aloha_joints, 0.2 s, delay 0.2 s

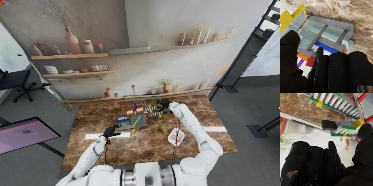R joints -49 -41 52 -93 -30 -6 32, 566 -185 274, -1 62 -78, -100 -3 -1, 62, tips -15 -100 214, -1 -185 202, -24 -127 100, -12 -129 91, 9 -120 82. L joints 97 -33 -64 -97 8 -11 11, 426 217 133, 11 -89 -43, 98 17 -10, 49, tips -37 113 206, -22 170 200, -28 125 101, -16 122 93, 2 118 86. Camera -85 28 1237, 66 -3 -75, -7 -100 -2
[1.690, -0.568, -1.120, -1.690, 0.145, -0.197, 0.184, 0.49, -0.037, 0.113, 0.206, -0.022, 0.170, 0.200, -0.028, 0.125, 0.101, -0.016, 0.122, 0.093, 0.002, 0.118, 0.086, -0.852, -0.715, 0.904, -1.623, -0.524, -0.098, 0.563, 0.64, -0.015, -0.100, 0.214, -0.001, -0.185, 0.202, -0.024, -0.127, 0.100, -0.012, -0.129, 0.091, 0.009, -0.120, 0.082]

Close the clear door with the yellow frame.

[1.691, -0.739, -1.017, -1.773, 0.191, -0.082, 0.207, 0.46, -0.036, 0.114, 0.206, -0.021, 0.168, 0.200, -0.028, 0.125, 0.101, -0.016, 0.122, 0.093, 0.002, 0.118, 0.086, -1.241, -0.402, 1.076, -1.705, -0.315, -0.156, 0.237, 0.67, -0.014, -0.100, 0.214, 0.000, -0.185, 0.202, -0.024, -0.127, 0.100, -0.012, -0.129, 0.091, 0.009, -0.120, 0.082]
